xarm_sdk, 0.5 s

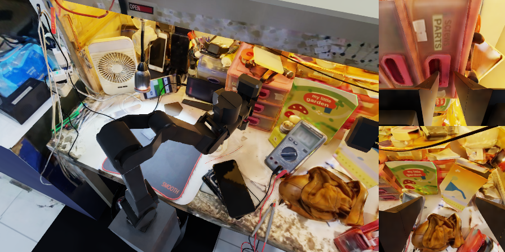R 348 -225 280, 77 1 -63, 2 -100 1, 86. L 439 90 189, 99 -14 -6, 6 -2 100, 23. Camera -95 4 720, 50 30 -81, 49 -87 -2
right.set_servo_cartesian([347.7, -224.9, 280.5, 179.1, -50.7, 2.0])
right.set_gripper_position(846)
left.set_servo_cartesian([439.2, 90.0, 189.4, 93.3, -0.5, 81.7])
left.set_gripper_position(228)

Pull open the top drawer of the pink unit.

left.set_servo_cartesian([443.0, 89.1, 189.2, 93.2, -0.7, 81.6])
left.set_gripper_position(229)
